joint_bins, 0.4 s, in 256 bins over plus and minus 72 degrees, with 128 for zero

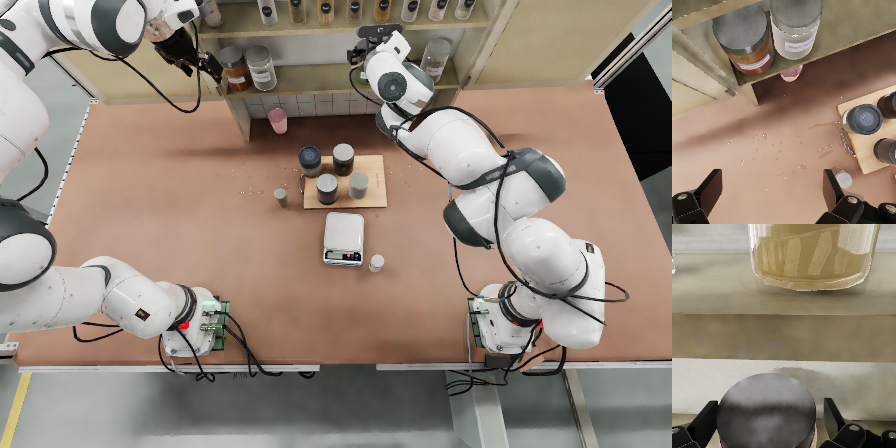R joints 70 48 -55 -85 -16 176 59, 783 -85 380, 92 8 -39, 9 -100 0, 84. L joints -32 -10 15 -106 2 111 2, 557 375 475, 24 -9 -97, -34 -94 0, 84. Camera -92 24 1048, 36 1 -93, -1 -100 -1

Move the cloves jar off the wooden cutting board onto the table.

141 125 118 115 128 132 130 255 128 128 128 128 128 128 128 255
